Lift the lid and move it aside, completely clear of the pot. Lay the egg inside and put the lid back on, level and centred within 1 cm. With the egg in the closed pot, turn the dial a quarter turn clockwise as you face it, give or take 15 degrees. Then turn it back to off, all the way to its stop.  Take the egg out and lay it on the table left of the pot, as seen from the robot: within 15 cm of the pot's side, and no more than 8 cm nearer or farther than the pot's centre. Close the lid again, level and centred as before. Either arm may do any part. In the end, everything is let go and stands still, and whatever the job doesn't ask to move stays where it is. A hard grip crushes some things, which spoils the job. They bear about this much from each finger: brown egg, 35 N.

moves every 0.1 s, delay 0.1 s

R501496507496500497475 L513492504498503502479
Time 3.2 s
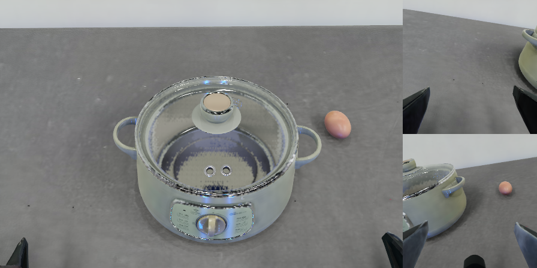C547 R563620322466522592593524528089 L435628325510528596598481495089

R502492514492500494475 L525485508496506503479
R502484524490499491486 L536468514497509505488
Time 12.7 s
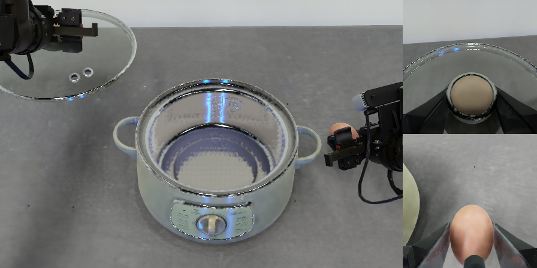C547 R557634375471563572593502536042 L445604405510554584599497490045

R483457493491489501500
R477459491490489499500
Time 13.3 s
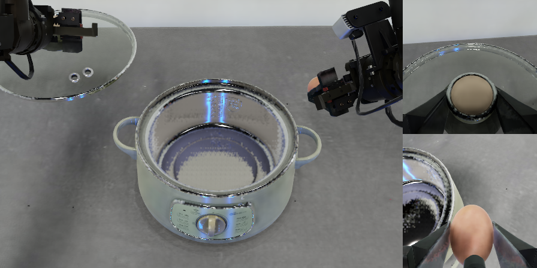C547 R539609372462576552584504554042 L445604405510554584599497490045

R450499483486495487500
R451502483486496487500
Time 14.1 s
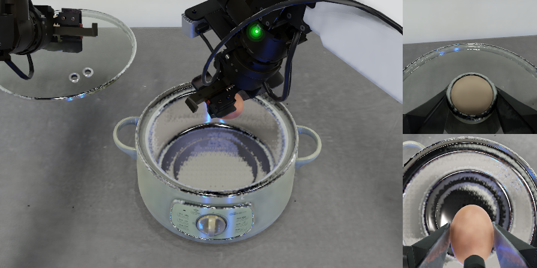C547 R508609364479593529578498562042 L445604405510554584599497490045

R503500499
R502500500
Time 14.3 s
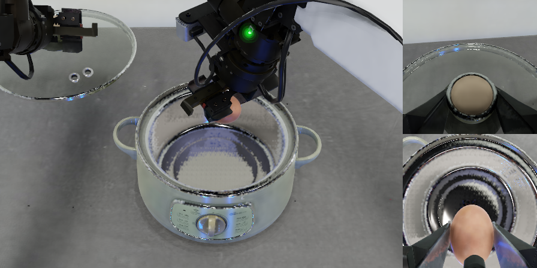C547 R508609363481594528578498562042 L445604405510554584599497490045

hold
hold
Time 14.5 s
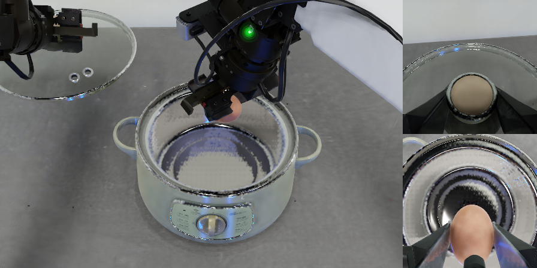C547 R508609363481594528578498562042 L445604405510554584599497490045

hold
hold
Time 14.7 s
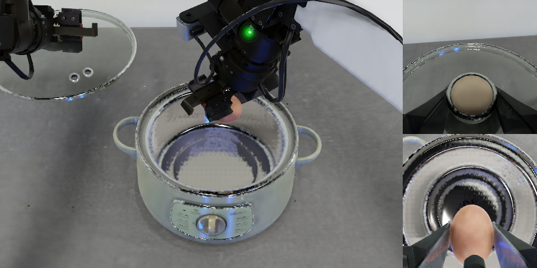C547 R508609363481594528579498562042 L445604405510554584599497490045

hold
R498513503499500499500
R496525506
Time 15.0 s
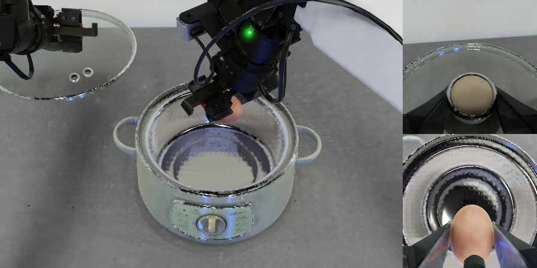C547 R508610363482594527579498562042 L445604405510554584599497490045

R492545510497500498500
R489556513497500498500
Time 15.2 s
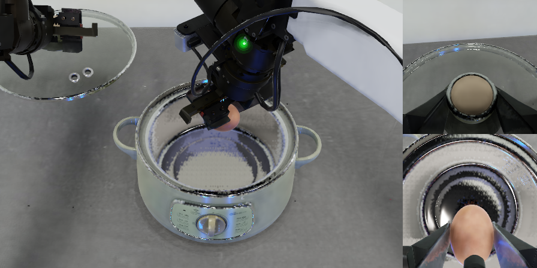C547 R507616364483595526579497562042 L445604405510554584599497490045

R490551512
R491539511
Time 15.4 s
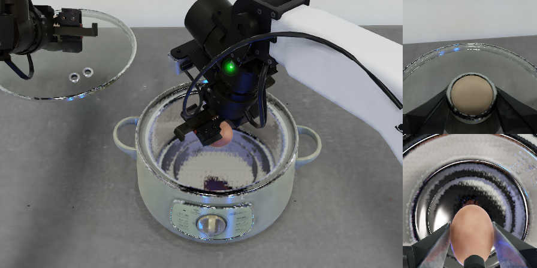C547 R506627366485596523578497562042 L445604405510554584599497490045

R493524511
R494519509
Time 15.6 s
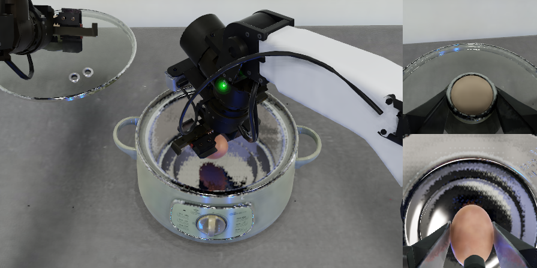C547 R504634368485596523579497562042 L445604405510554584599497490045

R497511504
R498504502
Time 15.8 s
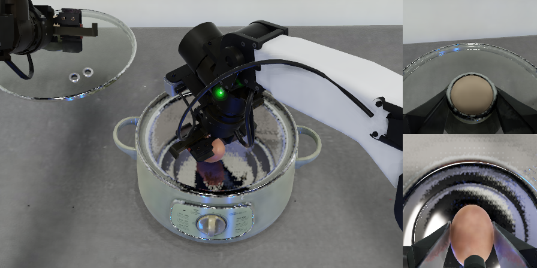C547 R504637369485596523579497562042 L445604405510554584599497490045

R499500501500499501517
R499499501500499501517
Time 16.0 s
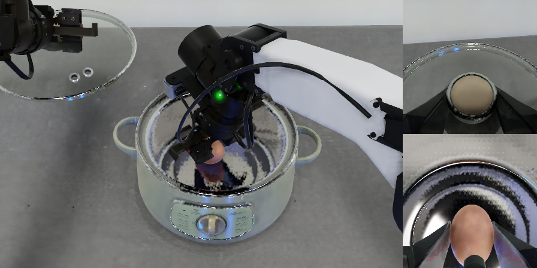C547 R504638369485596524579497562044 L445604405510554584599497490045

R499499501500500501511
hold
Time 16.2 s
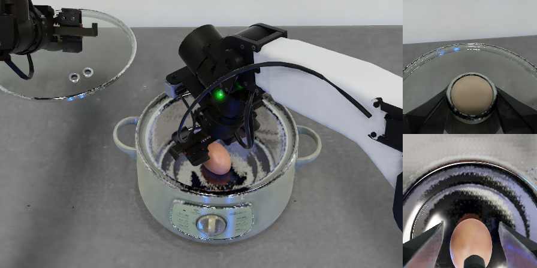C547 R504638369485596524579497562057 L445604405510554584599497490045

R501486496
R504472493
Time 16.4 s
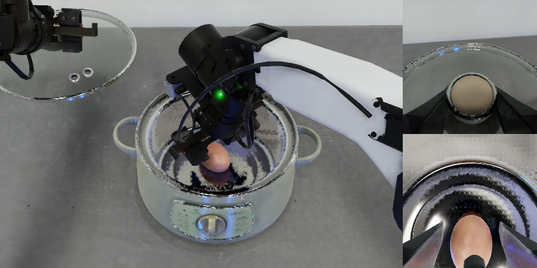C547 R504637369484596523579498562057 L445604405510554584599497490045

R507454484504504499471
R507443476509508498471
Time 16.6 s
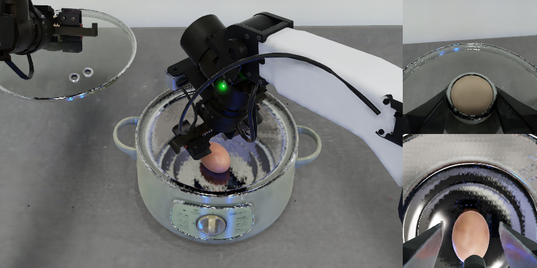C547 R505631368484596525579497561051 L445604405510554584599497490045

R503448465515513497483
R499459459519517497500
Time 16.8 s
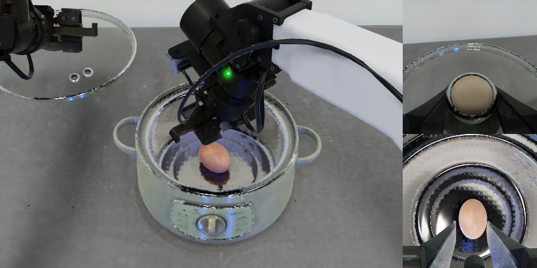C547 R505620363486594532582492557030 L445604405510554584599497490045

R496472458522520499500 L512499493499503501490
R495477459525521501500 L525499486499506502490
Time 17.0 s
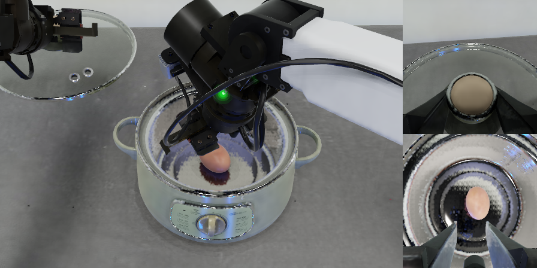C547 R504614354492589544587484547029 L445604405510554584599497490045

R496487460527521504500 L545500474497511502490
R496495460528521506500 L558505466496515502490
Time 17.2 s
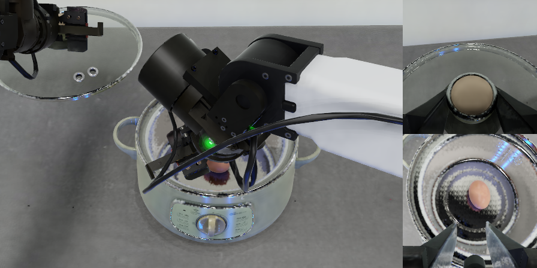C547 R503611345497581558591479535029 L450602403513553584599498486045

R497506463529520509500 L563508461495516502490
R499513464529518511500 L562509461496515502490
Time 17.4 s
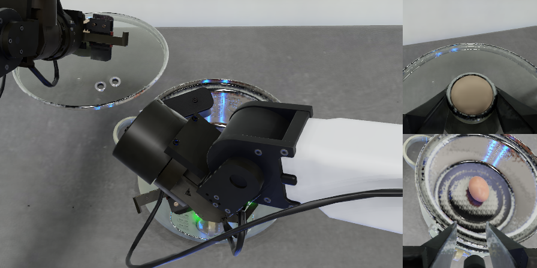C547 R502612336502571571595477521029 L462602396521555581597498476045

R501523466529516513500 L560510462497514502490
R502530468530514515500 L559510462497514501490
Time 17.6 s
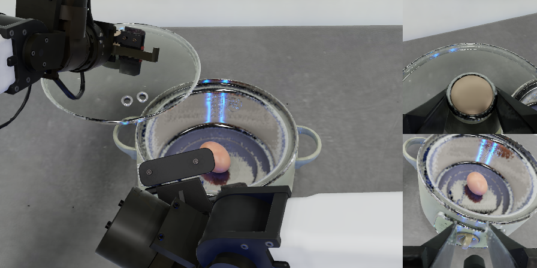C547 R501617329505558581598480508029 L475602389529556578594498466045

R502530475526510514500 L558511463498513500490
R502525481521507512500 L558511464499513499490
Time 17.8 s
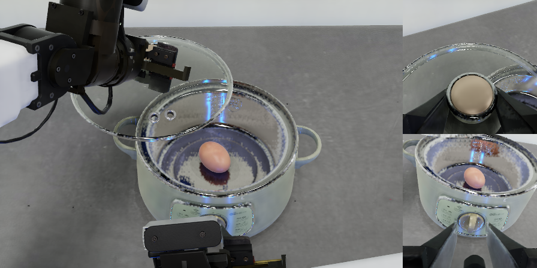C547 R501624323508544589599486498029 L487604382537557574590498457045

R502510491513505509500 L552512468500512499490
R503500497507503504500 L545512472500512498490
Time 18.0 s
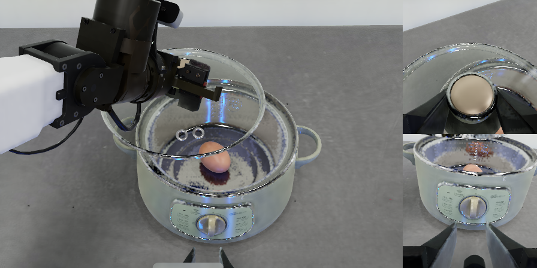C547 R501629320508535593600493494029 L498605375544557570586497448045

R503495501504502502500 L526515483500508499490
R503496500 L512518493500505499490
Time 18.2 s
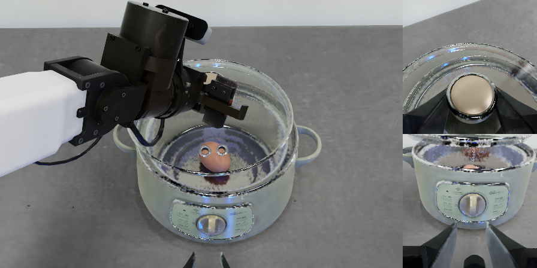C547 R501630320509533594600497492029 L506607370550556566581496442045

R502497500 L502522499
R502497500 L500525500
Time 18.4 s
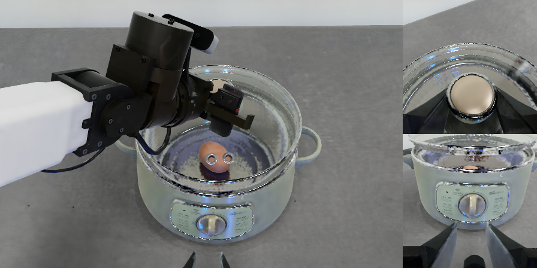C547 R501629320509532594600498491029 L508610369552554566580495440045

R502497500 L500519500
R501498500 L501511500
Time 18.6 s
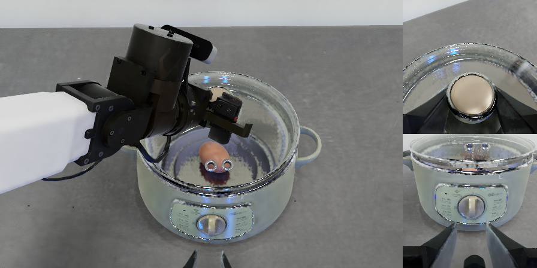C547 R501629320509531595600497491029 L508612369552555566580495440045

L501506500500501501524
L501505500500501501524
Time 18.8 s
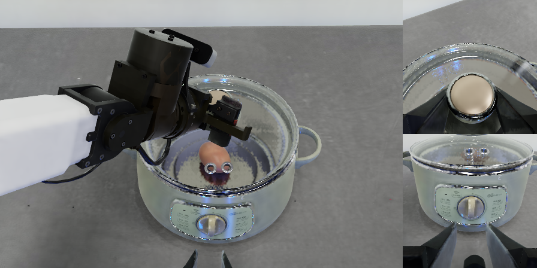C547 R501629320509531595600497491029 L508613369552554566580495440047

L500508499499500501520
L497521494494500505500
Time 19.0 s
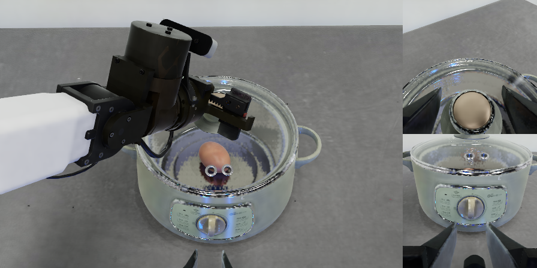C547 R501629320509531595600497491029 L509608371554548569580496440067

L496524493493500505500
L497518495495500504500
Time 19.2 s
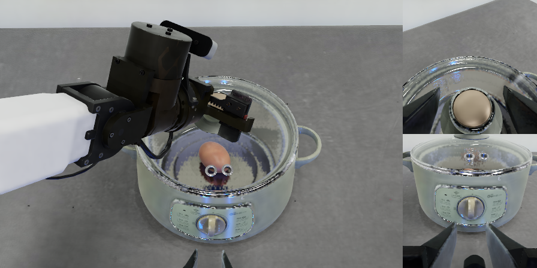C547 R501629320509531595600497491029 L508611370553552567580495440068

L498510498498500502500
L499505499
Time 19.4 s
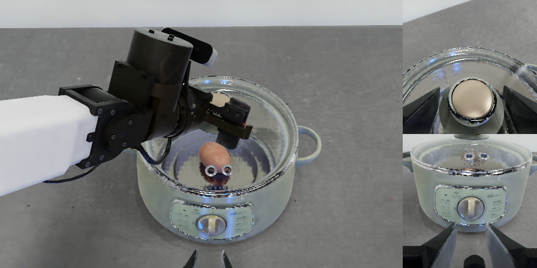C547 R501629320509531595600497491029 L508613370552554566580495440068

L500502500
hold
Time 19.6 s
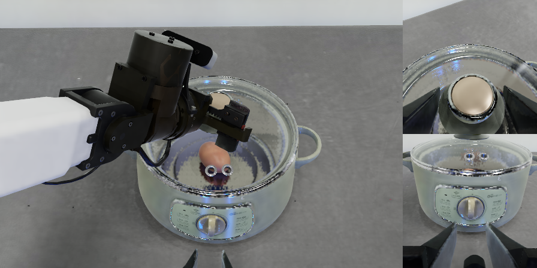C547 R501629320509531595600497491029 L508614369552554566580495440068

hold
hold
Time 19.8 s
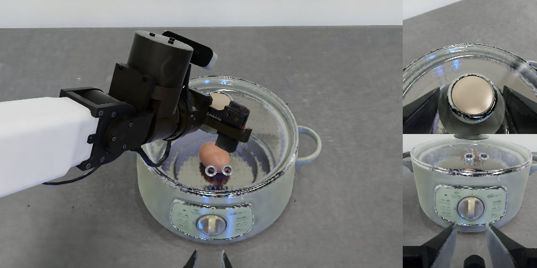C547 R501629320509531595600497491029 L508614369552555566580495440068

hold
R501503505502500500500 L500496500
R501507510504499500500 L500494500
R500508514505500500500 L500494500
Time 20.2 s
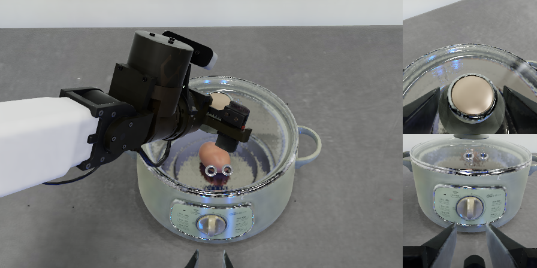C547 R502630321509529595600497492029 L508614369552555566580496440068

R498506514505500501500 L500496500
R498506515505500501500 L500497499
